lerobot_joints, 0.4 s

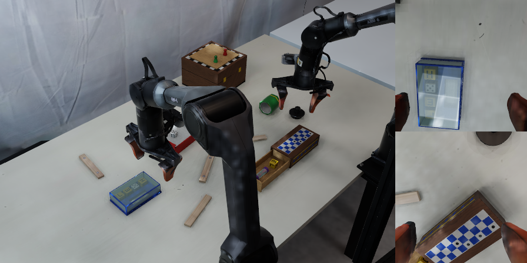R joints 17 88 -53 3 56 57, 260 -211 115, 7 5 -100, -67 -73 -8, 76. L joints -2 107 -75 -3 60 79, 356 225 110, 6 -4 -100, -100 -5 -6, 91. Camera -301 715 870, 56 -54 -63, -70 -72 0
{"right_j1.pos": 16.7, "right_j2.pos": 88.3, "right_j3.pos": -52.8, "right_j4.pos": 3.2, "right_j5.pos": 55.8, "right_j6.pos": 57.0, "right_grip.pos": 76, "left_j1.pos": -2.0, "left_j2.pos": 107.4, "left_j3.pos": -75.2, "left_j4.pos": -3.5, "left_j5.pos": 60.4, "left_j6.pos": 79.4, "left_grip.pos": 92}

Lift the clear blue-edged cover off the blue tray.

{"right_j1.pos": 17.3, "right_j2.pos": 89.4, "right_j3.pos": -54.6, "right_j4.pos": 1.1, "right_j5.pos": 57.3, "right_j6.pos": 49.9, "right_grip.pos": 76, "left_j1.pos": 2.9, "left_j2.pos": 114.7, "left_j3.pos": -81.4, "left_j4.pos": -2.1, "left_j5.pos": 62.7, "left_j6.pos": 85.0, "left_grip.pos": 93}
